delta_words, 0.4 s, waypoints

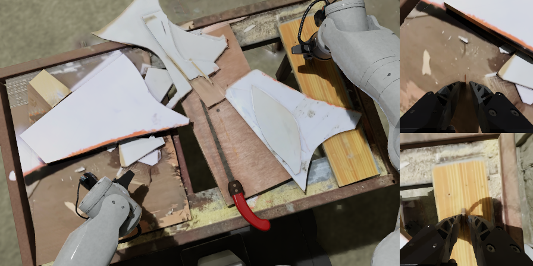R 292 1069 428, -2 98 17, 99 0 13, 17. L -220 1083 76, -21 96 18, 64 0 77, 17. Camera 1100, 0 98 21, 100 0 0

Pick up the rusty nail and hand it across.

R tipaway 0 open 1 L down 1 tipaway 0 close 17
